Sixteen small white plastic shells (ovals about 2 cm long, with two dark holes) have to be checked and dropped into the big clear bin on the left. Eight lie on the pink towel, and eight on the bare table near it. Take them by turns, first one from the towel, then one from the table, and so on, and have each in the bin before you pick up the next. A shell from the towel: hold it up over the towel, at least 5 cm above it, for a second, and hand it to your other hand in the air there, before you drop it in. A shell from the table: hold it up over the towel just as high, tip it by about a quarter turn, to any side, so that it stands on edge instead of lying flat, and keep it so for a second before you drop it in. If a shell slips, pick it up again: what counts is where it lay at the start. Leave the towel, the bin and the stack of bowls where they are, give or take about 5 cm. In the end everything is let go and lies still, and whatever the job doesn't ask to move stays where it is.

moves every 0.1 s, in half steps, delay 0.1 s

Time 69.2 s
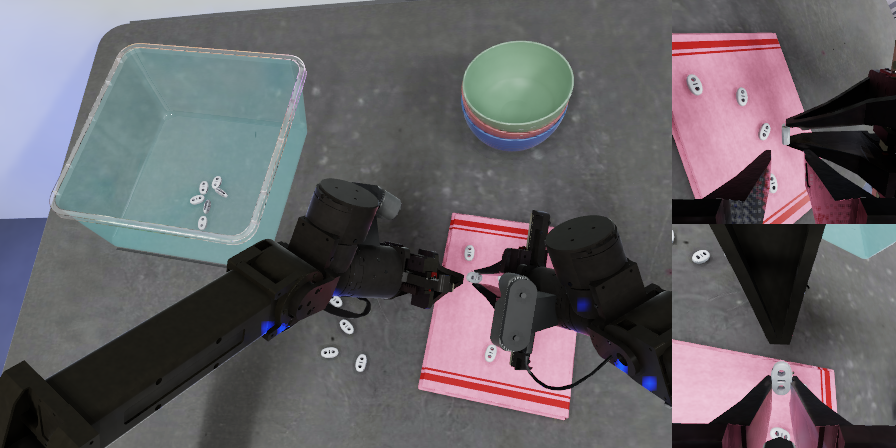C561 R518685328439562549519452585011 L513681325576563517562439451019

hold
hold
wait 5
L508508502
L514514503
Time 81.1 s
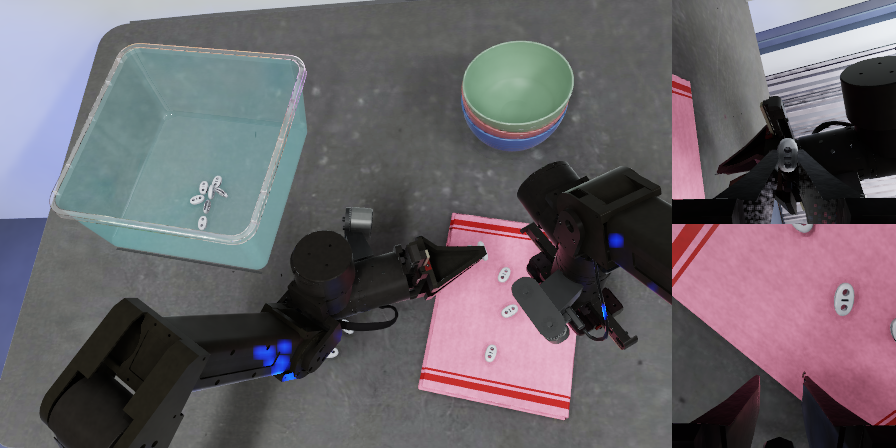C561 R545700322500600499452501588025 L521676331596506527513403478011

hold
hold
hold
hold
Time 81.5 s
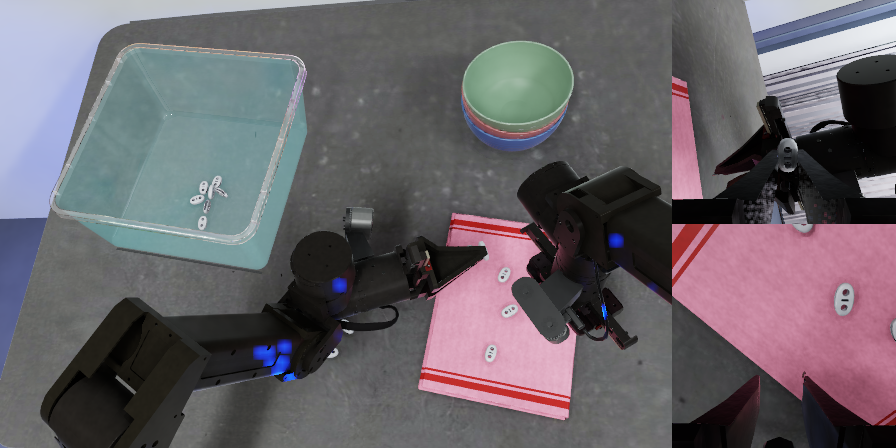C561 R545700322500600499452501588025 L521676330596506527513404477011

L488496507500498506490
L478492511501498514490
R484500505 L449482528501494528490
R466500510 L428478539502490540490
R441504517 L406480548502488548490
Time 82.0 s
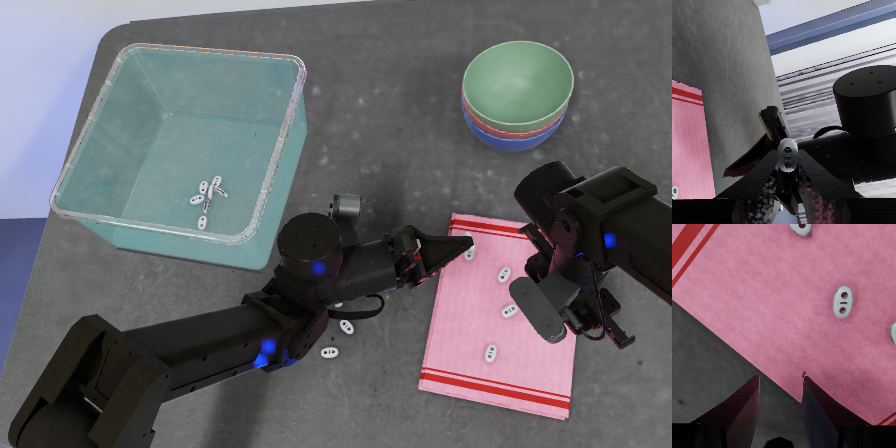C561 R542701322501600499451501587025 L513671335593518530526407476011

R425508522 L398484549503488554490
R439510517 L384486552501488558490
R461508512 L376484552503488560490
R484502507 L364488552503488560490
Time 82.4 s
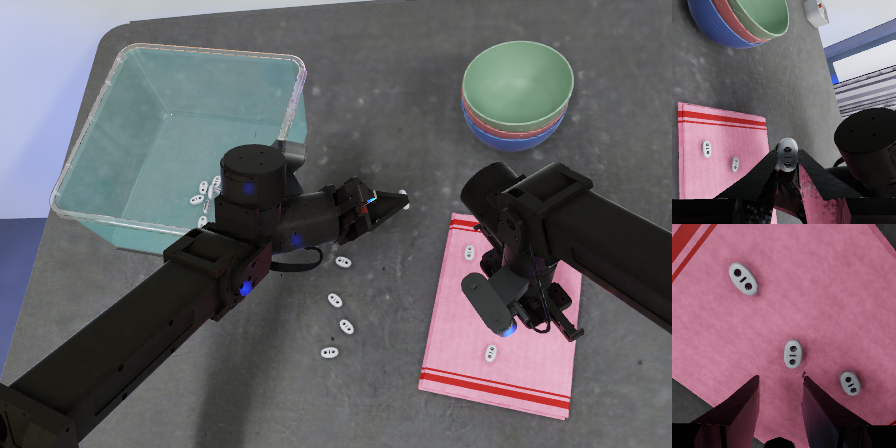C561 R531703325501600499451501587025 L490664349577549540561424476011

R494500504 L358490551501490560490
L352502553499494556490
L350512551499496554490
L352530551496498552490
